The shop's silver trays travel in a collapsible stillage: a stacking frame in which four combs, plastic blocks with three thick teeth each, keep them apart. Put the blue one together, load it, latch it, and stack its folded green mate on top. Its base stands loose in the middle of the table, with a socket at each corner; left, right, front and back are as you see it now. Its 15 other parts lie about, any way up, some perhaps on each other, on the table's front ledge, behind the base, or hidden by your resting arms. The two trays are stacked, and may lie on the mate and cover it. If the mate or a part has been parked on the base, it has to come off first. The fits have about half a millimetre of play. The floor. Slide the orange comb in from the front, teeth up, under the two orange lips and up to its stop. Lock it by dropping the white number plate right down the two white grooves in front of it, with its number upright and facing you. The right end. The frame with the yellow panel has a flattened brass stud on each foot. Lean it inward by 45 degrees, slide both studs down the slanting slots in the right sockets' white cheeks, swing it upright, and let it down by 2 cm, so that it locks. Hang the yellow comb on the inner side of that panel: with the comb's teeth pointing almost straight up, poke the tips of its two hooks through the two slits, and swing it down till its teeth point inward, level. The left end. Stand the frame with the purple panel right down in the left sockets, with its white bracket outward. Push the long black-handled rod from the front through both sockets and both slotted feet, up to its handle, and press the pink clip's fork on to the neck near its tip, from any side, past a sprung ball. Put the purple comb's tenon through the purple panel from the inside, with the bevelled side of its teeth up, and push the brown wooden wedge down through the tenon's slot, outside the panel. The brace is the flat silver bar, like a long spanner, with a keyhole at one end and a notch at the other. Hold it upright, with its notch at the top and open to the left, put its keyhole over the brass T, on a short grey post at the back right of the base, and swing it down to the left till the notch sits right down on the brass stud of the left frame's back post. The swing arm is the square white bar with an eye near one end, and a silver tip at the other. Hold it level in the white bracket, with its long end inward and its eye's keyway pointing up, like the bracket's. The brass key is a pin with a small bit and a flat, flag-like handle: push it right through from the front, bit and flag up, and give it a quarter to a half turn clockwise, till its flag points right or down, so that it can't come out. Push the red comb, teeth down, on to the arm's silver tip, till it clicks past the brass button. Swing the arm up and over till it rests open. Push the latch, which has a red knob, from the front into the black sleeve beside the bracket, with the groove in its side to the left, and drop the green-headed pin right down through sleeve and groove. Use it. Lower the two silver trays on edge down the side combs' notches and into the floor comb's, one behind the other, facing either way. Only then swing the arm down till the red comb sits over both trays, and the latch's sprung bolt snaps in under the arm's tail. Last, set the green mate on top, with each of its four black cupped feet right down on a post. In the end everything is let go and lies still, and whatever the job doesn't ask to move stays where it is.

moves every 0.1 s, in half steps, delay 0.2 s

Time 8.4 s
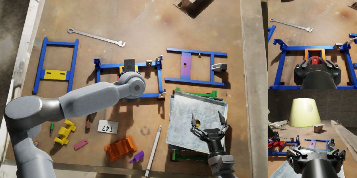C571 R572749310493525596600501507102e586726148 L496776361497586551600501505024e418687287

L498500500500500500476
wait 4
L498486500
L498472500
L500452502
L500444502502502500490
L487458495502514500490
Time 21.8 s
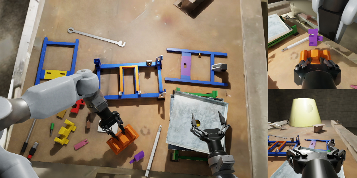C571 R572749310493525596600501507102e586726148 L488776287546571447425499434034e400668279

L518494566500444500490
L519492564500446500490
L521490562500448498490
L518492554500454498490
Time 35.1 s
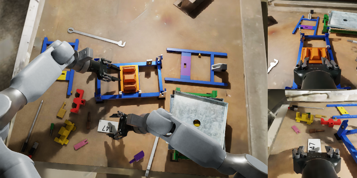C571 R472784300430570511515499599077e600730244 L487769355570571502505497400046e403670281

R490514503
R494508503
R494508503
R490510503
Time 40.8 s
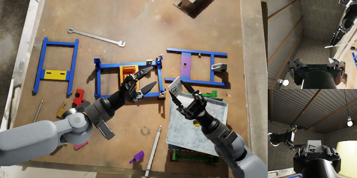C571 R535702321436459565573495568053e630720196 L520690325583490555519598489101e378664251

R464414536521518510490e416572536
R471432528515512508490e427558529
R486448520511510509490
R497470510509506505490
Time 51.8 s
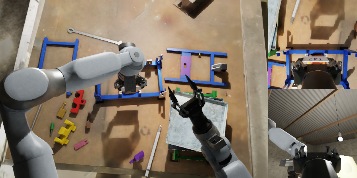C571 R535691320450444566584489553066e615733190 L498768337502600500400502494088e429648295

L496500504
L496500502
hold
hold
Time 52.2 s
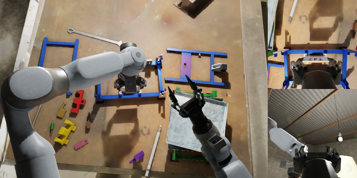C571 R535691320450444566584489553066e615733190 L496769338500600500400500494088e432648296

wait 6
L500506500
L500512498
L500518496
L502518496
L502514496
L504508496
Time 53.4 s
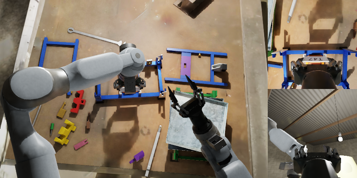C571 R535691320450444566584489553066e615733190 L496771338500600500400500495088e432648296

L502504498
L504502498
L504502498
L502502498
L502502498
L502502498
L502502498
L502502498
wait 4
L500506500498498500490
L500512500
L498514502
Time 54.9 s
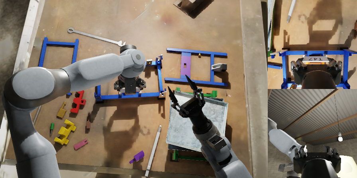C571 R535691320450444566584489553066e615733190 L496773337500600500400500494088e432649296

L498516500
L498510500
hold
hold
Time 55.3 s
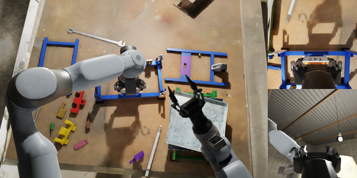C571 R535691320450444566584489553066e615733190 L496775338500600499400499494088e433651296

hold
L500500500500500500514
L500500500500500500514
L500500500500500500512
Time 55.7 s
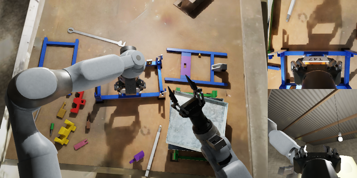C571 R535691320450444566584489553066e615733190 L496776338500600499400499494088e433651296

L500500500500500500505
hold
hold
hold
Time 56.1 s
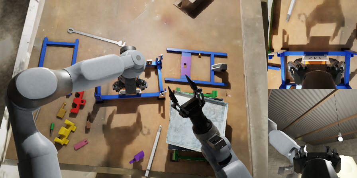C571 R535691320450444566584489553066e615733190 L496776338499600499400499494101e433651296

L500486500
L500470500
L500450502
L500440502
L502450502
L500466502
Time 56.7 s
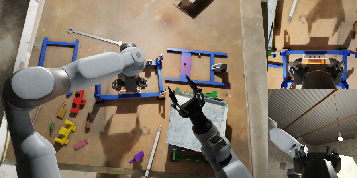C571 R535691320450444566584489553066e615733190 L496769337499600499400499493101e432648296

L498486498
L500494500
hold
hold
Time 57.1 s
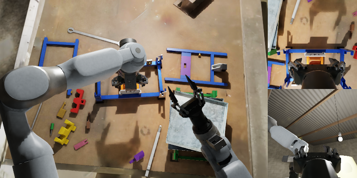C571 R535691320450444566584489553066e615733190 L496764338499600499400499493101e431644295

hold
L483502508506502499460
L465506514510502501460
L431516526520502500460
L410522537528504499463
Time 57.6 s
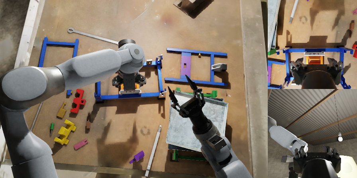C571 R535691320450444566584489553066e615733190 L494764339500600502400500494082e428644294

L391526535530504501476
L395526534532506500487
L391528535532506500500
L391530535532504500500
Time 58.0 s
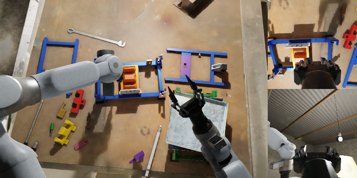C571 R535691320450444566584489553066e615733190 L475768349500597524400501498038e413645287

L391530535532504500500
L391532533532506500500
L391530535532504498500
L391530535530502499500e461522462
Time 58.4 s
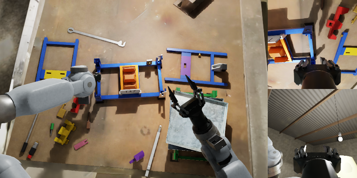C571 R535691320450444566584489553066e615733190 L452772359501587549400500502036e398649277

L403526531526502501500e475518475
L417522528522502501500
L442516519514502500500
L455510513508500501500
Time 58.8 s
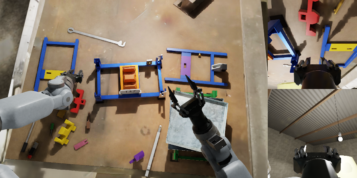C571 R535691320450444566584489553066e615733190 L433777366504575566400500506036e390653269

L479502510
L490502503
hold
hold
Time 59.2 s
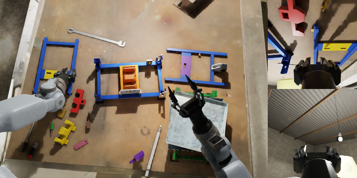C571 R535691320450444566584489553066e615733190 L426779368504571570400500506036e389656268

L499512508
L500524516
L500522520
L498516520
L498514520
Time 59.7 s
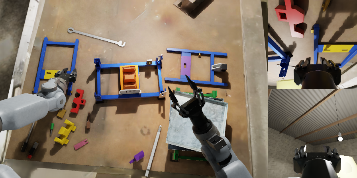C571 R535691320450444566584489553066e615733190 L427782370504571570400500506036e391657270

L500512516
L500508514
L499508512
L501510512
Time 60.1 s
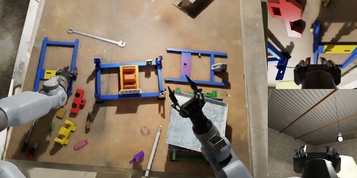C571 R535691320450444566584489553066e615733190 L426785373504571570400500506036e393659273

L502510514
L501506510
L499500506
hold
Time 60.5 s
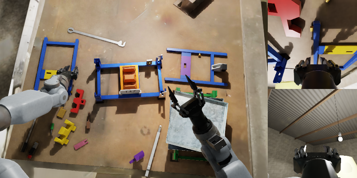C571 R535691320450444566584489553066e615733190 L427787375504571570400500506036e395661275

hold
hold
L502500502502500500464
L502500502502500500464
L502502500500500502475
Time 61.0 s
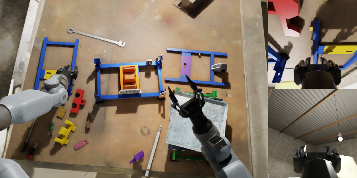C571 R535691320450444566584489553066e615733190 L426787376504571571400500506030e395661275

L500500500500500502487
L500500500500500500486
L500500498500500500486
hold
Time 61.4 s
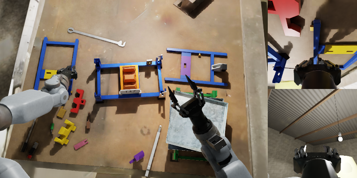C571 R535691320450444566584489553066e615733190 L427787376504570571400499506014e395661275

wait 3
R501502494503502494464 L500484500
R503506488507506487464 L500470500
R506506479508508483475 L504450504500502498490
R503508475510510481493e488500463 L510442499
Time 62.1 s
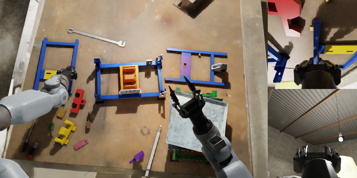C571 R535692320449445566584485552046e615732189 L426786375504571571400499506014e394660274

R505508473512510481500e481504460 L531436492499510494490
R505508473512510481500 L552438482497518490490
R506510467515512474500 L567430472495522489490
R508512461517514470500 L579420467494524487490
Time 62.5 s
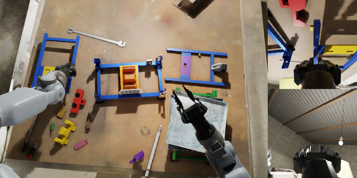C571 R536695315446448566584469544031e614731182 L430775374509571569401502511014e390654269

R507516459518516468500 L590414457494528483490
R507514457518516468500 L593418449492530481490
R509514459518516468500 L590422443490530481490
R507514457518516466500 L590420441488528481490
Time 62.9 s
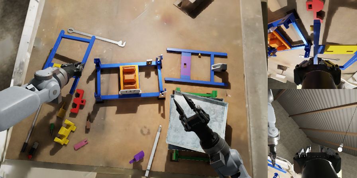C571 R537699308441453566577444530031e614728173 L447759366529573562405514529014e384648259

R507514457518518466500 L585422438488528481490
R509512457520518467500e508462449 L587422434488528481490
R509512457518516468500e521452455 L583424430486526482490
R503520455516514464500 L584422426486526482490
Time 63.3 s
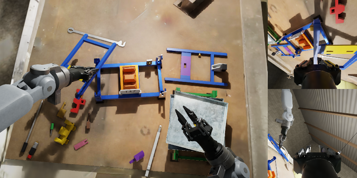C571 R539703299438460567562422511031e611724161 L465745352551573545416530546014e380645252

R505516457518516466500 L580426424484524482490
R509514459518518468500e509450455 L579428420482522480490
R510514461517516470500e520442461 L572434423482520480490
R501516460514512468500 L568440424482520482490e513466507
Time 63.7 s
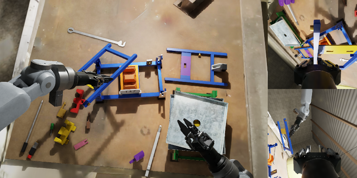C571 R540707291436467570539408493031e611716151 L481730335567570525431547555014e379643249

R503510475510510481500 L562446424480518482490e518458512
R503500488505506493500 L560450423478518484490
R502498496e508490497 L559454421476516483490
Re512492503 L565450418474514481490
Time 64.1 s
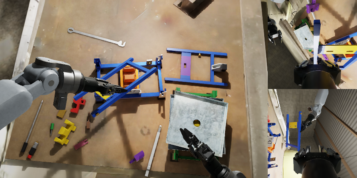C571 R541710285437472572521404482031e612708145 L495719319578562505446564555014e381637250

R496498498 L567454416472512481490e527460525
L569458414469512479490e536454530
L565468420467510480490
L564478424467506480490
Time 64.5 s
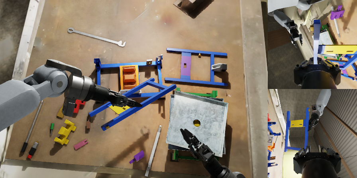C571 R541710284437472573520404481031e613706145 L509709302586549486461581544014e385633254

L557492437472504483490
L550502446474504485490e540490548
L536506464481502488490e539484542
L521508475487500493490
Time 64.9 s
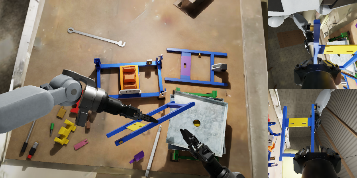C571 R541710284437472573520404481031e613706145 L521706288591533474474593526014e390631261

L511502491494500497490
L506498495
L502494500
L502494502
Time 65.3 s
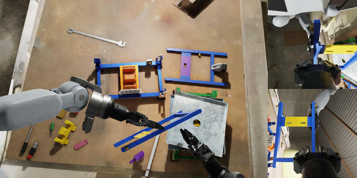C571 R541710284437472573520404481031e613707145 L525707284592527471478596519014e395630266

L502494502
L502494502
L502496502
L502496502
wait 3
R497500506
R491500513
R486498518
R484496520
R484494520
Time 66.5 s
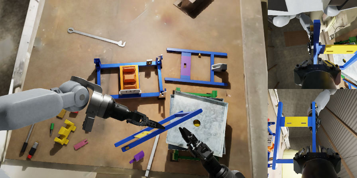C571 R540709286437472573520404481031e613709146 L525707284592526471478596519014e395629266

R484492518
R484492518
R486492516
R489494511
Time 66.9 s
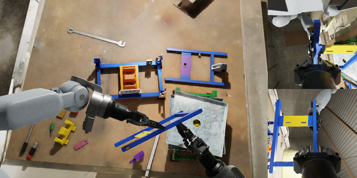C571 R537708290437472573520404481031e612713149 L525707284592526471478596519014e395629266

R495496507
R495498507
R491498509
R491496509
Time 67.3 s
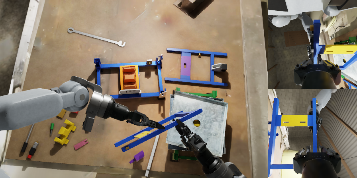C571 R535707292437472573521404481031e611716152 L525707284592526471479596519014e395629266

R493496509
R494498505
hold
hold
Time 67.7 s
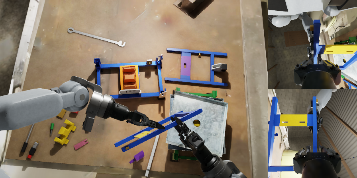C571 R533706294437472573521404481031e611718153 L525707284592526471479596519014e395629266

hold
hold
R500500500500500500469
R500500500500500500469
R500500500500500500481
